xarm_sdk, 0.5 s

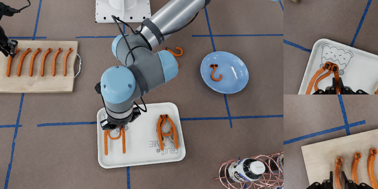R 308 -458 44, 0 0 -100, 28 96 0, 24. L 630 -24 65, 0 1 -100, -35 94 1, 11. Camera 857 -12 814, -41 8 -91, 7 100 6
right.set_servo_cartesian([308.3, -458.0, 44.1, -180.0, 0.0, 163.5])
right.set_gripper_position(231)
left.set_servo_cartesian([630.0, -24.4, 65.1, 179.6, 0.3, -159.7])
left.set_gripper_position(103)

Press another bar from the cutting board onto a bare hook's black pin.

right.set_servo_cartesian([306.7, -457.6, 32.2, -179.9, 0.0, 164.4])
right.set_gripper_position(127)
left.set_servo_cartesian([628.5, -25.2, 23.5, 179.7, 0.2, -157.8])
left.set_gripper_position(0)
